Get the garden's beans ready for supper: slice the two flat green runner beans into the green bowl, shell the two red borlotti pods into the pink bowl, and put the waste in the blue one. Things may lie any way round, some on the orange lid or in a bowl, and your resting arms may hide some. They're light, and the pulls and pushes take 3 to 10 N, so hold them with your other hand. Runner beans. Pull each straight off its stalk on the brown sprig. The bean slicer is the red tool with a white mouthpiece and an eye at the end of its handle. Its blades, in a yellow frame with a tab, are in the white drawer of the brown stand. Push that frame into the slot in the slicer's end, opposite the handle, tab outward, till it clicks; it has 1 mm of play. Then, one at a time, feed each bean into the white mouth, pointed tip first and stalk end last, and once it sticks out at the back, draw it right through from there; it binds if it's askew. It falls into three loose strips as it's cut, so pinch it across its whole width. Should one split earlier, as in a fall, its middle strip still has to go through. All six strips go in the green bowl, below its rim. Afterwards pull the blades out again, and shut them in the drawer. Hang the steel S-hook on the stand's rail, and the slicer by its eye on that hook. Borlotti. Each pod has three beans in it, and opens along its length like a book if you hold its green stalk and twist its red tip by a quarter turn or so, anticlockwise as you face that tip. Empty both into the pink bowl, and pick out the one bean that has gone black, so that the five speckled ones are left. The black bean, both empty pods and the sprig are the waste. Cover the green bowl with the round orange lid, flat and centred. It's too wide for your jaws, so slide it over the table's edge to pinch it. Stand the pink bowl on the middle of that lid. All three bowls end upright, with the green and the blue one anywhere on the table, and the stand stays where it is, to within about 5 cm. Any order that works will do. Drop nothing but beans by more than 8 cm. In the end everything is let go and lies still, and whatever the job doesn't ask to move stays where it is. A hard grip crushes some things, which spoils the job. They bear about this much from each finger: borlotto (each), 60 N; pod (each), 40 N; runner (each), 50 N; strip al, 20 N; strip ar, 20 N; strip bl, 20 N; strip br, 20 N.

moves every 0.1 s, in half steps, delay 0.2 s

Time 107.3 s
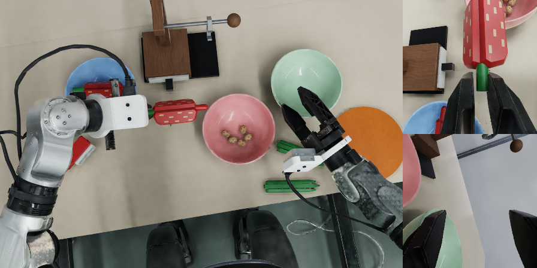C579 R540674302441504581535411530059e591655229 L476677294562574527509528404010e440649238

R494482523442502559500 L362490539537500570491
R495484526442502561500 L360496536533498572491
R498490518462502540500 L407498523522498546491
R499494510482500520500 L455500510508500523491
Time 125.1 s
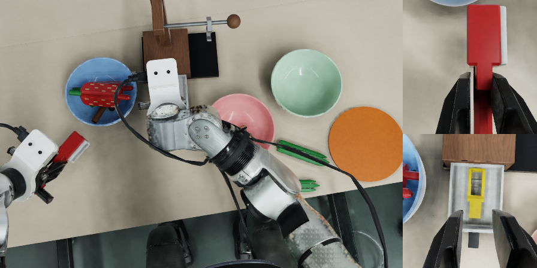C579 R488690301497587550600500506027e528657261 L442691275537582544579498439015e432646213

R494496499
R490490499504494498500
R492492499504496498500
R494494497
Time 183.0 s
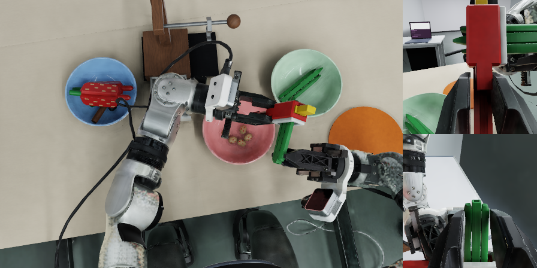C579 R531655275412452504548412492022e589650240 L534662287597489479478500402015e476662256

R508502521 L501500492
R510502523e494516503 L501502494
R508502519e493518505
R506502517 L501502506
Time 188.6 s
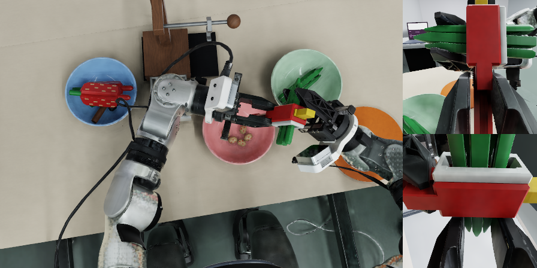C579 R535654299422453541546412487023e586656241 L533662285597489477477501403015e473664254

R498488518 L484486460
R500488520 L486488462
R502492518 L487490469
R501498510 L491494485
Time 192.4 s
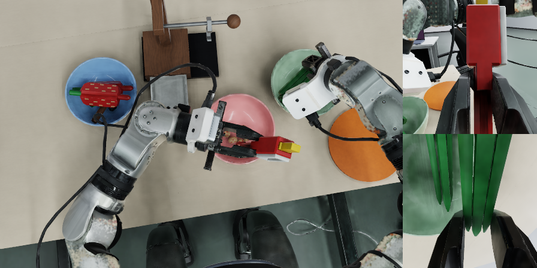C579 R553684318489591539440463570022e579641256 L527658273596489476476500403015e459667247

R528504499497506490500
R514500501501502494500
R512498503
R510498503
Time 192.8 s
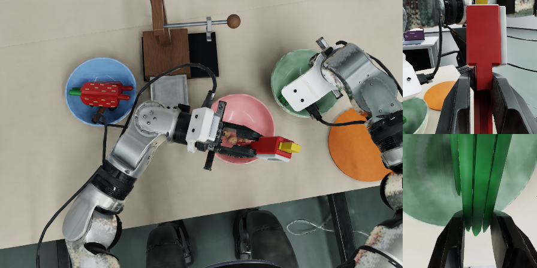C579 R557686318498595532440473575022e574641260 L527658273596489476476500403015e459667247

R508498503
R504498502
hold
hold
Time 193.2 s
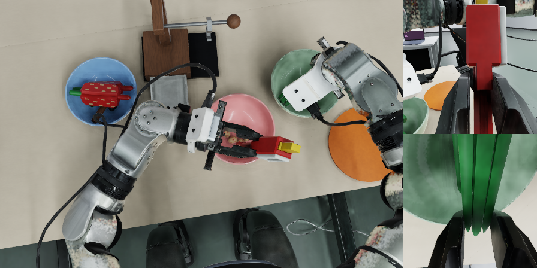C579 R558686318500594533440474575022e574641260 L527658273596489476476500403015e459667247

hold
R502512500
R502524500
R500532500
R500532498
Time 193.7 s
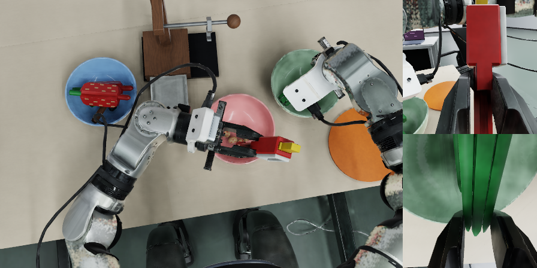C579 R558687318500594534440473575022e574642260 L527658273596489476476500403015e459667247

R498526498
R498524498
R496524498
R498524498
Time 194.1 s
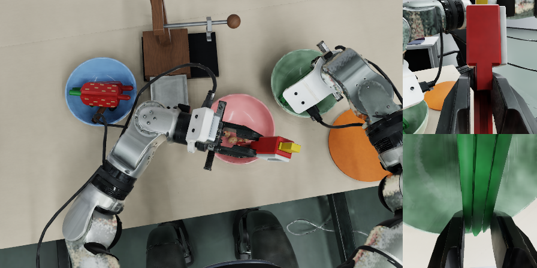C579 R559691318501594534440473575022e574643260 L527658273596489476476500403015e459667247

R498522498
R498518498
R498514498498500500514
R498510498498500500514
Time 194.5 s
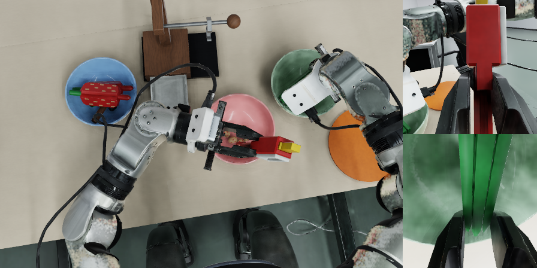C579 R559694318500594534440473575022e574644260 L527658273596489476476500403015e459667247

R496508498498500500509
R496506498
R496506496
R498504498
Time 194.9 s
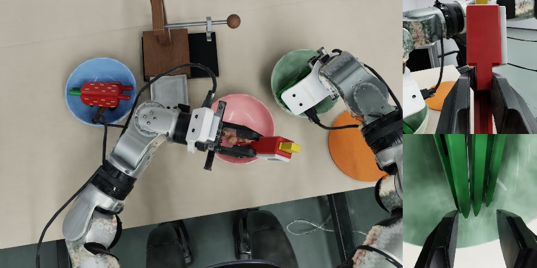C579 R558694318501594533440474575035e574645260 L527658273596489476476500403015e459667247

R498504498
hold
hold
hold
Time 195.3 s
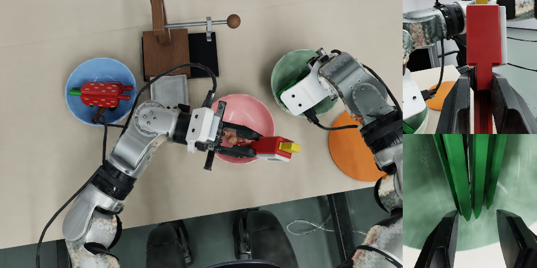C579 R559695318501594533440474576035e574644260 L527658273596489476476500403015e457667246

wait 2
R498470496 L471522509486486515490
R497438492502500502500 L440542516471474527490
R460424480512490517500 L422554520460466534490
R421428468521480534500 L426552519461468532490
R378446452527466547500 L430552521460466534490
R355454443533460555500 L433552524460466536490
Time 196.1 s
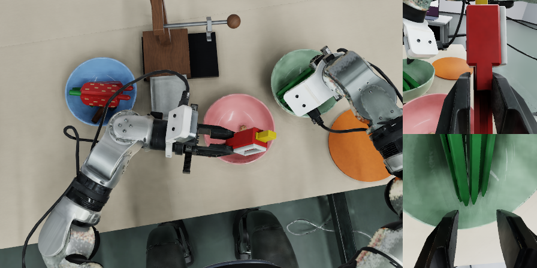C579 R555686315494593537439467572035e578642257 L515667277600505495496478402015e449664241

R350450435536456558500 L442552522460466538490
R354442429537456556500 L447554523462466538490
R361436426535454552500 L449554525462466540490
R363436422535454550500 L449556525462466542490
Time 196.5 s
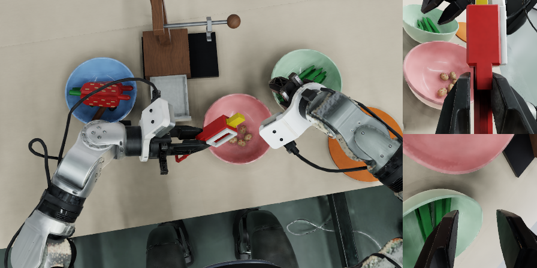C579 R531680303456577546439437548035e583644252 L505676282595529512523459412015e443659237

R413454449525470533500e496528496 L464538515473476527490
R458472476513486515500e498520498 L479522506485488513490
R492484499508498505500 L492506501496496504490
R498490500 L494502503
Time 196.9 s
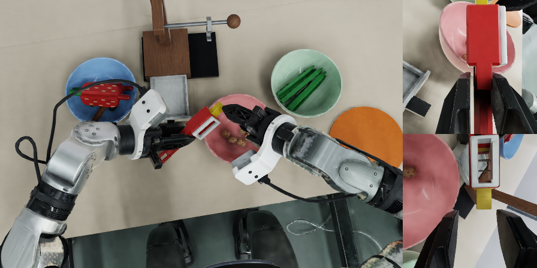C579 R514674294433559545447420528035e584647250 L500682284586548518543452423015e442656238

R498494500 L496500504
R498494500 L496500504
L496500504
hold
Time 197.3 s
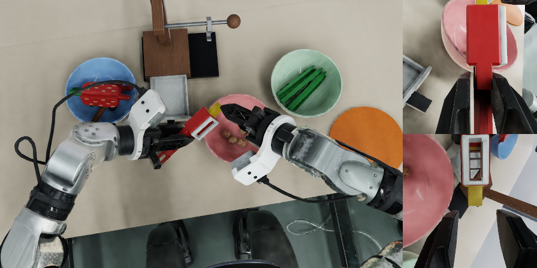C579 R514673294432558545448419526035e584648250 L499683285586548518543451424015e442656238

hold
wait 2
R489510507500498500500
R479518512500496498500
R474528518500494496500
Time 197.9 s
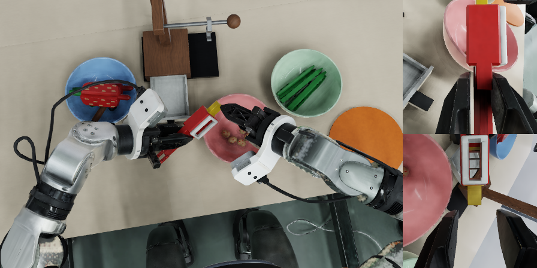C579 R513672294432557545448418525035e583649251 L499683285586548518544451424015e442656238

R476530520500494496500
R482524516
R489516513
R495508508
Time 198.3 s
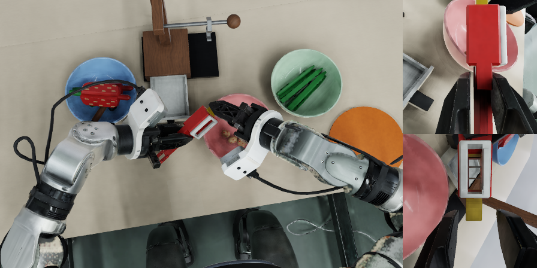C579 R508677297430558543447419524035e580651253 L499683285586548518544451424015e442656238

R498502504
R498500502502500498464
R498498502502500498464
R498498500500500498478
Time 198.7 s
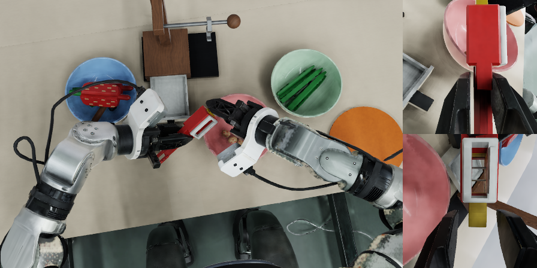C579 R508678297431558543446419524021e578652254 L499683285586548518544451424015e442656238

R500500500500500498485
R500500500500500500485
R500500500500500500485
R507496507
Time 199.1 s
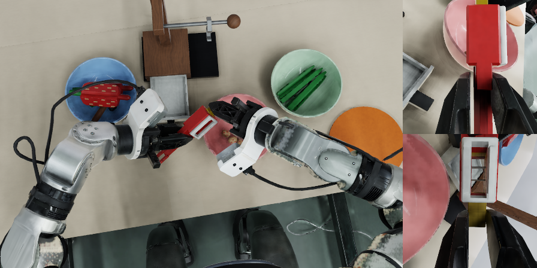C579 R508678298431558543446419523015e578652254 L499683285586548518544451424015e442656238

R517492514
R524490520
R530488525
R537486532
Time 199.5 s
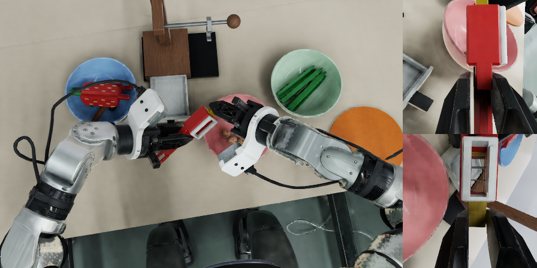C579 R508677298430558541446419522015e579651254 L499682285586548518543452424015e442656238

R537486534
R528488525
R526490523
R524490520
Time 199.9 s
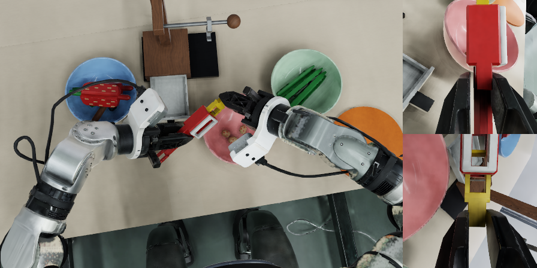C579 R513675302431558542445419522015e580649254 L499683285585549518544452424015e442656238

R522490518
R520490518
R521490516
R515490514
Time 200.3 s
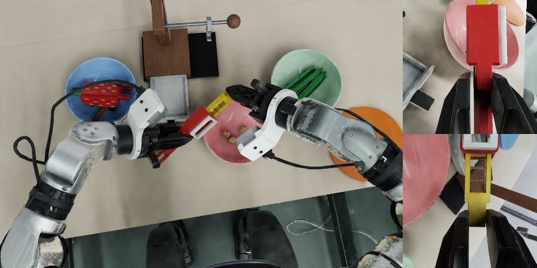C579 R517674305432559543445420523015e581647253 L499683285585549518544452424015e442656238

R511490509
R507492507
R504492504
R504492504
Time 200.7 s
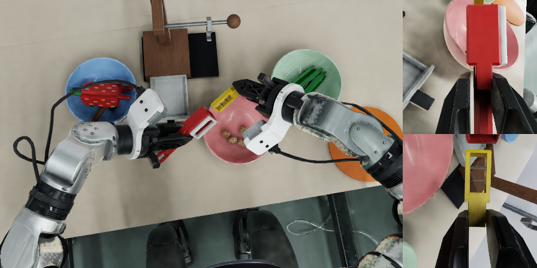C579 R518674306432559543445420523015e581646253 L499683285585549518544452424015e442656238

R504494504
R504494504
R502494504
R502496502
hold
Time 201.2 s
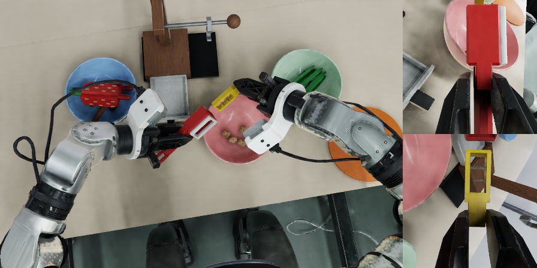C579 R518673306431559543446419523015e581646253 L499683285585549518544452424015e442656238

hold
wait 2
R502500500480510518490 L471504489511494507490
R506500501460522534490 L440508480521488514490
R508500501447530545490 L418508474530486521490
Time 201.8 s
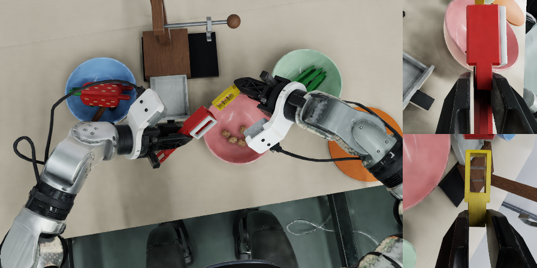C579 R518673306430558543448419525015e581647253 L498683284585549520545453424015e440655235

R508502499443532549490 L422500478534488521490
R504498498443530549490 L421498482536486520490
R506498499443532551490 L419496484538482518490
R506498499443532551490 L422488494539476512490
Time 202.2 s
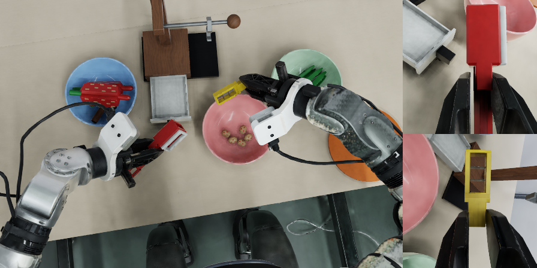C579 R520673307423551540478422558015e582649251 L482687278575556535558470424015e434650222

R506500499443530551490 L425480503541470508490
R504498500443530549490 L438472516540466498490
R504498500443532549490 L447466523539462492490
R500502498441536544490 L457464530536460485490
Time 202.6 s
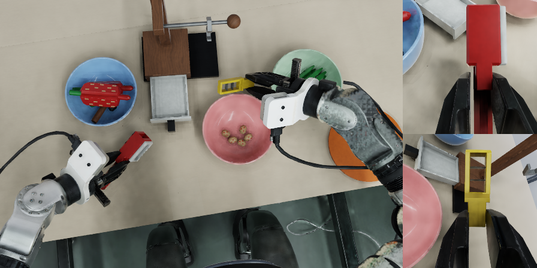C579 R522673307418540540512444582015e583652249 L469689275563553557572489431015e432644211

R492506495442538542490 L459468528530458485490e503524468
R477512490442544534490 L465472531524458478490e505538468
R469520487443548527490 L469476527522458478490
R456530482442550514490 L471478525520460480490
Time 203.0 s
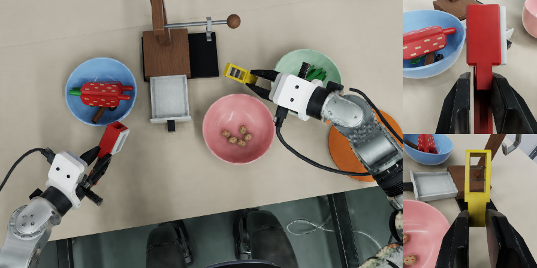C579 R521673308420533549545480587015e582655249 L462684281551534579586491449015e433645205

R448536481443552504490e445544533 L474482522518460476490
R436540478446554493490e413550548 L474484522516460476490
R434546473447554483490 L476486522516460476490
R434550473448552473490 L478488518515462475490
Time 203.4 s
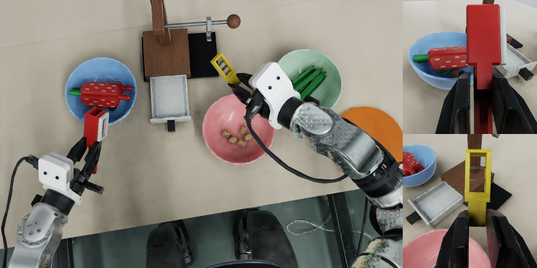C579 R512677306436546562573510568015e573660253 L457679286533517593594485470015e435653202

R434554473447552469490 L478490518515462475490
R432556473447552467490 L480490516516462476490
R430558473447554465490 L480490518516462477490
R432556475449556465490e358468498 L482490516516462479490
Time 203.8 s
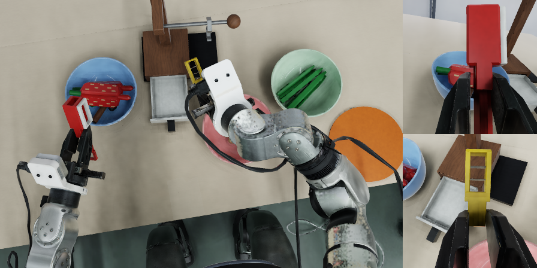C579 R498683303465571561592514536015e550663260 L452675291510502600595471491015e438662202

R434556477451558463490e357440488 L482490516514464479490
R465540486471538473490 L489500507507478487490
R500526498488520483490 L498506500502490496490
R510512501501504494490 L502508496
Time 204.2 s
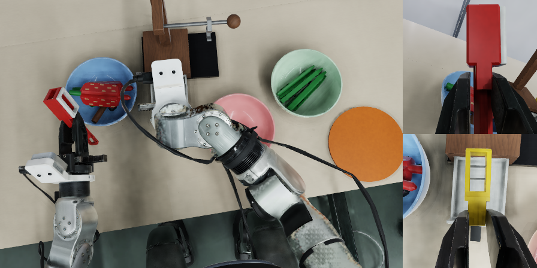C579 R485689299496590543600503504015e529657261 L449672295488492599591458508015e442670204

R498502500 L506506497
R496500500504498496490 L506506499
R496498500504496496490 L508506499
R494498499504496496490 L506504499
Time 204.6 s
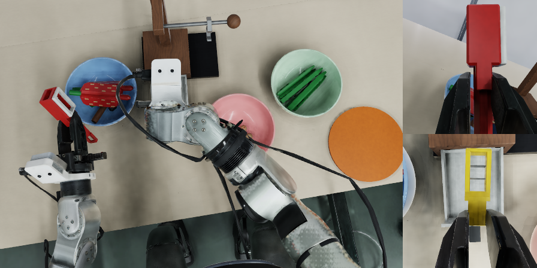C579 R487691299499591541600501500015e526655261 L448672295486492599591459509015e443671204

R494496499 L504502498
R496498500
hold
hold
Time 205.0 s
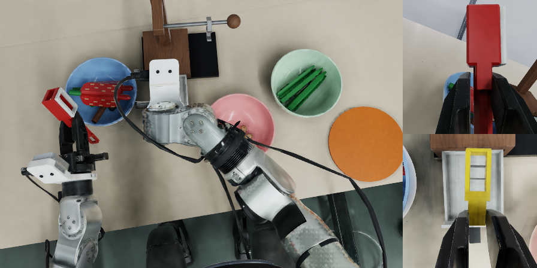C579 R487691299500590543600500502015e526655260 L449673294487492599591460509015e443671204

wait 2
R498514500500500504490
R496524500499498506490
R498530500
R502526502
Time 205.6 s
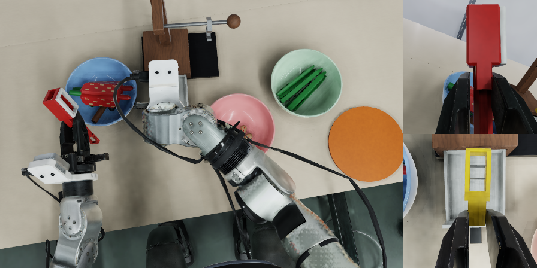C579 R486693299498590543600501503015e526656260 L449673294487492599591459509015e443671204

R504524502498502502490
R506524501
R506518501
R506518501
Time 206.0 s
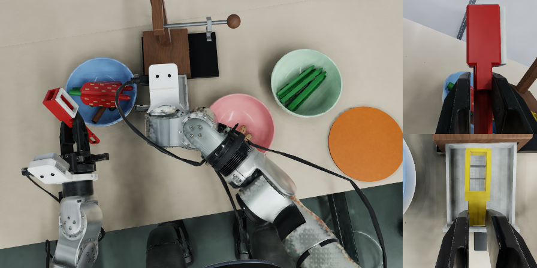C579 R485696299495590543600503504015e527657260 L449673294487492599591459509015e443671204

R506520501
R506522501
R506516499498502500514
R504512498498502500512
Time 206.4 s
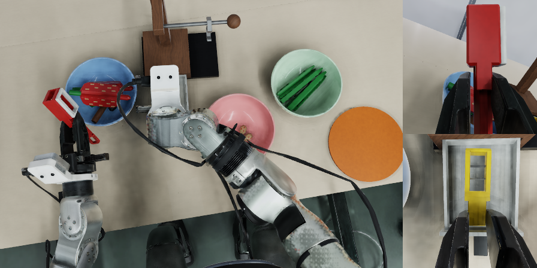C579 R486698299495590543600503504015e527658260 L449673294487492599591459509015e443671204

R504506498498502500510
R504506500
R504506498
R504506498
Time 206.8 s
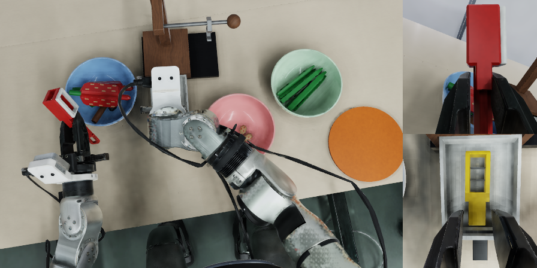C579 R486699299496590543600503503026e527658260 L449673294487492599591459509015e443671204

R504504498
R502504498
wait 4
Re514482518
Re518476522
R500504496
R495502491
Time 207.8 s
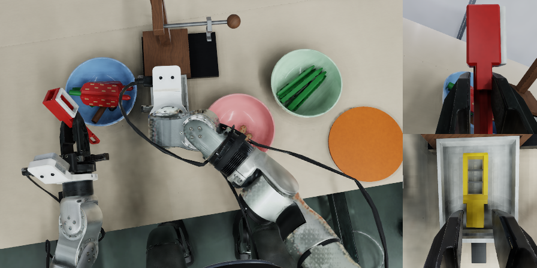C579 R487699300497590544600503501026e528657260 L449673294487492599591459509015e443671204

hold
R502498504
R505500507
R506500505
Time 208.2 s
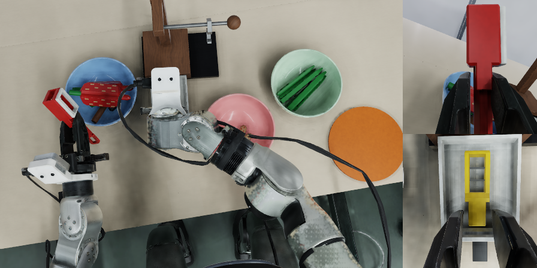C579 R486700299496590543600503503026e529656262 L449673294487492599591459509015e443671204

R504498504
R504498504
R502498504
R504500502
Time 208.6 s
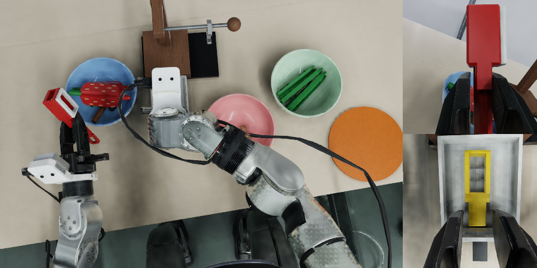C579 R486700299496590542600503503026e529655262 L449673294487492599591459509015e443671204

R504500502
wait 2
R502480498504500498500
R502458496
R498458484520500500500
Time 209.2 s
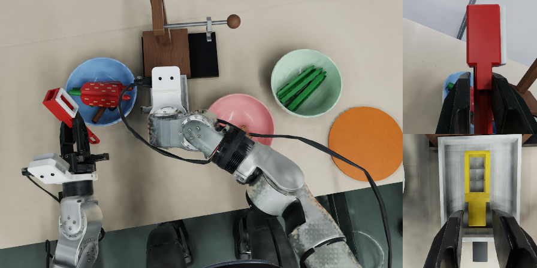C579 R487699299497590543600502502026e530656262 L449673294487492599591459509015e443671204

R493468473534500503500
R495476471546500503500
R493476469550498501500e521530488
R493490469544498500500e517518494
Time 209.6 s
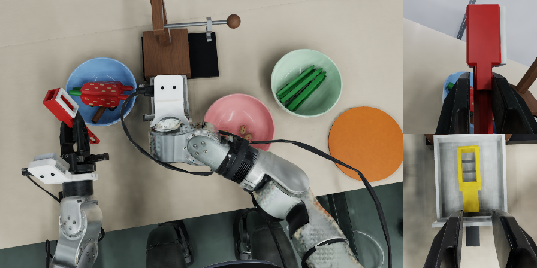C579 R488696296499583555600501500026e533661260 L449673294487492599591459509015e443671204

R493504473538500500500
R491518491524500502500
R491526511514500503500
R490514539508500505500
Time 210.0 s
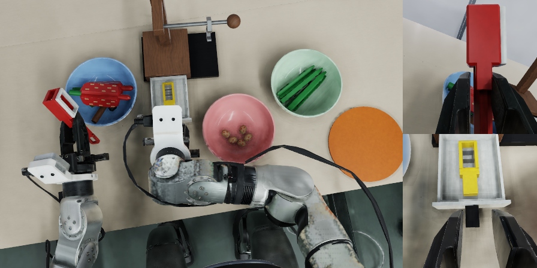C579 R488698291501571571600498501026e536664259 L449673294487492599591459509015e443671204

R492504556e486496499
R488492563e480488502
R485486569
R489486567
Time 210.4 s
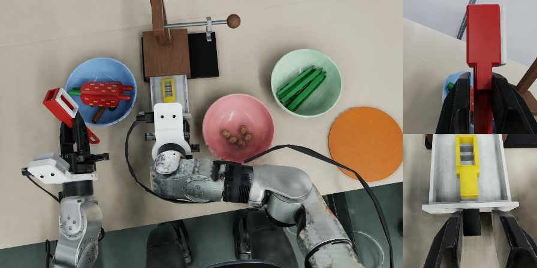C579 R488702298500570572600499501026e535664259 L449673294487492599591459509015e443671204

R490486557
R491488547
R491490527
R492490523
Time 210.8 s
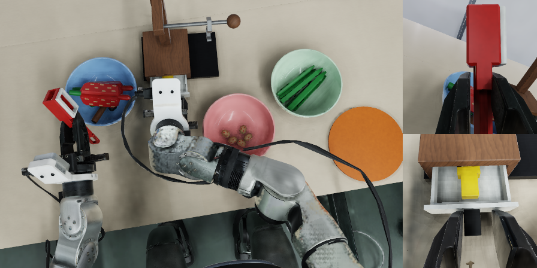C579 R487701308501569572600499501026e531660260 L449673294487492599591459509015e443671204

R488488521
R489486525
R490488521
R490488521e480492494
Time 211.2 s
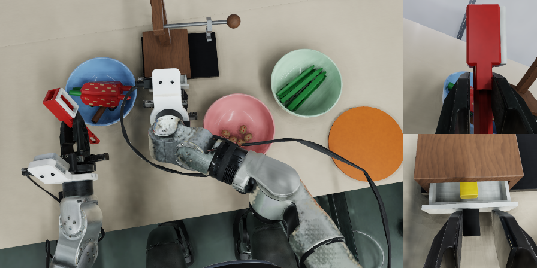C579 R487701311501569572600499500026e529658260 L449673294487492599591459509015e443671204

R490488519
R492484523
R494486518
R493484513
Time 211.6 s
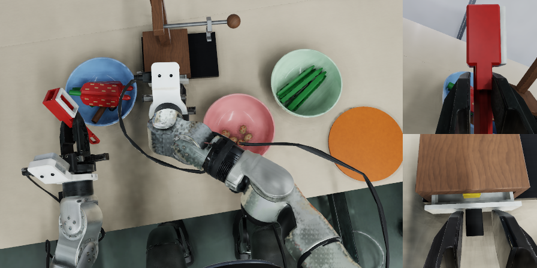C579 R487702313500570571600500500026e526657259 L449673294487492599591459509015e443671204

R491486507
R491484507506496501500
R489484505506496501500
R489484505506496501500
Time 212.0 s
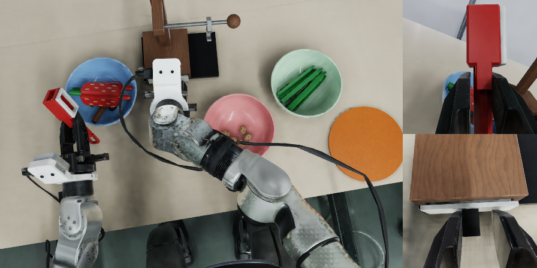C579 R487702314501570571600499500026e525656259 L449673294487492599591459509015e443671204

R491486505
R494490503
R494494501
R498494502
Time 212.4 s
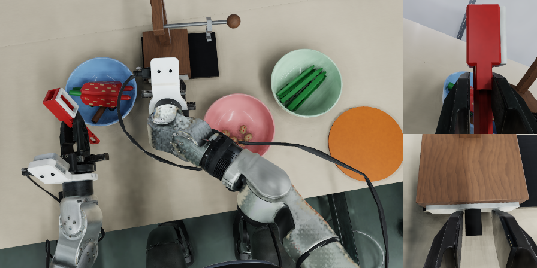C579 R486701315500569572600499501026e525656259 L449673294487492599591459509015e443671204

R498496502
hold
R504500502
R504500502
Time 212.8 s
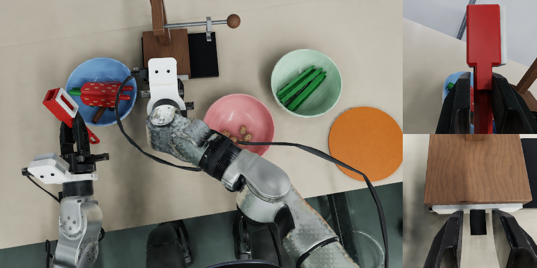C579 R485700315499568573600500502026e525656260 L449673294487492599591459509015e443671204

R504500502
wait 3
R503478486498502500500 L520500500497508488490
R503456472496502498500 L540498500497514474490
R508442459506482503500 L554498499496520463490
R511450447514460503500 L559500498496522461490
R521454448527440507500 L560500498496522461490
